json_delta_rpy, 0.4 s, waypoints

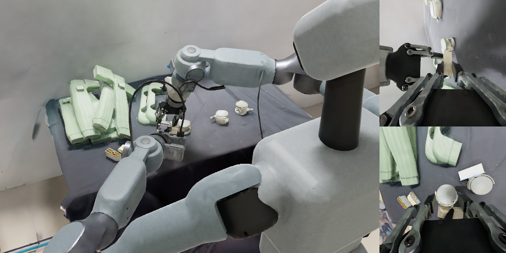R 609 95 52, 26 21 -94, -17 -95 -26, 50. L 570 93 65, 70 -57 -43, -29 32 -90, 18. Camera -367 515 900, 69 -37 -62, -47 -88 0

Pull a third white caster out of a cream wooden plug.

{"right": {"position": {"x": 17.9, "y": -11.8, "z": 4.0}, "rotation": {"roll": -1.5, "pitch": -0.7, "yaw": -0.5}, "grip": 0.07}, "left": {"position": {"x": -16.9, "y": 3.2, "z": 3.3}, "rotation": {"roll": -0.3, "pitch": 3.4, "yaw": 0.8}, "grip": 0.00}}
